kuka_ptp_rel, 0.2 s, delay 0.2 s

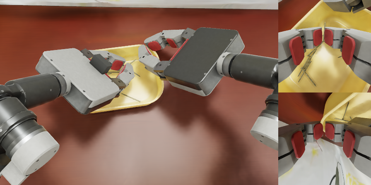R joints -45 114 -144 43 18 -45 7, 633 54 58, 47 52 -71, -74 67 0, 9. L joints -125 -89 137 -82 -25 67 -3, 592 112 32, 41 -46 -79, -74 -67 0, 11. Camera 313 112 769, 27 -5 -96, -6 -100 3

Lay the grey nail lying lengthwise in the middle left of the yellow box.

R: GRIP(9.3)
L: PTP_REL {A1 -1.34, A2 0.97, A3 -0.34, A4 -3.83, A5 -1.14, A6 3.87, A7 -1.43}
L: GRIP(11.0)
